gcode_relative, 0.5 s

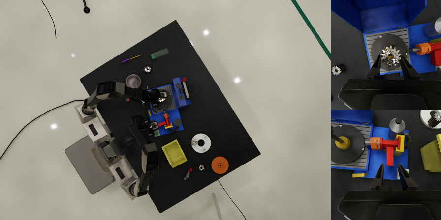R 313 -23 79, 69 -17 -71, -21 -98 3, 38. L 434 119 105, 50 -24 -83, -44 -90 0, 50. Camera 382 -31 1459, 3 5 -100, 85 -52 0

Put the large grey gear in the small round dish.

T1 G91 G1 X0.0 Y0.0 Z0.0 A0.0 B0.0 C0.0 S38.5
T2 G91 G1 X-5.7 Y10.1 Z17.8 A-0.4 B-1.8 C-0.2 S6.9
